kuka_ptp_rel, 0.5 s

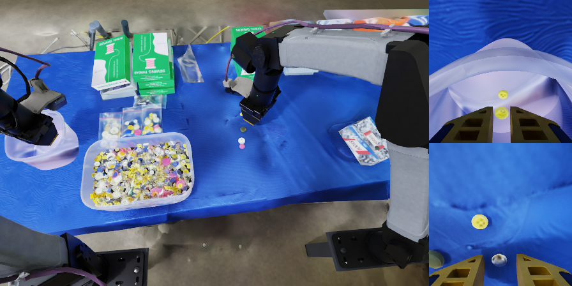R joints 32 130 100 -61 0 -15, 362 -84 12, -2 -2 -100, 73 -68 0, 21. L joints 26 104 70 -53 2 49, 302 449 53, 7 -1 -100, -40 -92 -2, 9. Camera 16 84 552, 44 -7 -89, -8 -100 4

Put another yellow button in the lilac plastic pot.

R: PTP_REL {A1 -0.09, A2 -0.22, A3 -0.75, A4 0.57, A5 -0.01, A6 -0.09}
R: GRIP(21.7)
L: PTP_REL {A1 0.13, A2 1.09, A3 -1.85, A4 2.84, A5 0.16, A6 -0.07}
L: GRIP(0.0)
